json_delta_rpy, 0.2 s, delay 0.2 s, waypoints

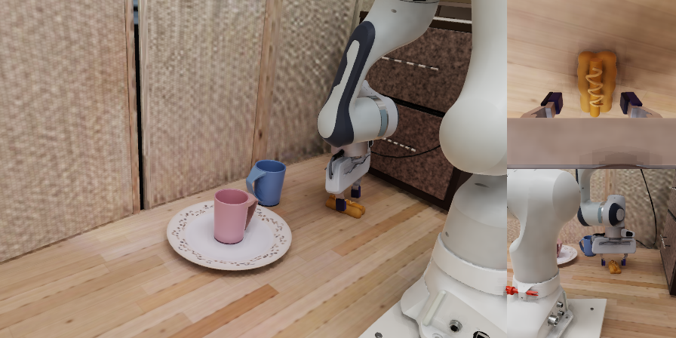R 360 -181 36, -19 -4 -98, 25 -97 -1, 79. Camera -153 626 505, 68 -62 -41, -64 -76 9

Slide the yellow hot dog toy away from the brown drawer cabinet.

{"arm": {"position": {"x": 7.5, "y": -4.9, "z": -18.2}, "rotation": {"roll": -0.3, "pitch": 0.1, "yaw": 0.1}, "grip": 1.00}}
